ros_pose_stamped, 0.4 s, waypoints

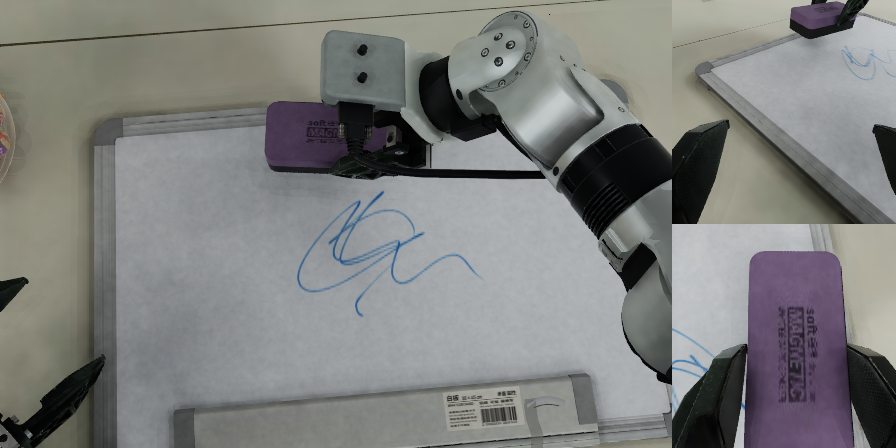R 373 9 60, 9 67 -73, 99 -10 3, 49. L 233 225 65, 67 -70 -23, -71 -70 7, 82. Camera 96 29 672, 32 -2 -95, -6 -100 0
right_pose: {position: {x: 0.3732, y: 0.0086, z: 0.0604}, orientation: {x: -0.687, y: -0.629, z: -0.279, w: 0.234}}
right_gripper: {position: 0.0490}
left_pose: {position: {x: 0.2325, y: 0.2246, z: 0.0653}, orientation: {x: 0.732, y: -0.282, z: 0.561, w: 0.264}}
left_gripper: {position: 0.0818}

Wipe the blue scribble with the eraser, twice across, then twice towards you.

right_pose: {position: {x: 0.3747, y: 0.0051, z: 0.0625}, orientation: {x: -0.690, y: -0.626, z: -0.281, w: 0.232}}
right_gripper: {position: 0.0054}
left_pose: {position: {x: 0.2325, y: 0.2244, z: 0.0652}, orientation: {x: 0.732, y: -0.283, z: 0.560, w: 0.264}}
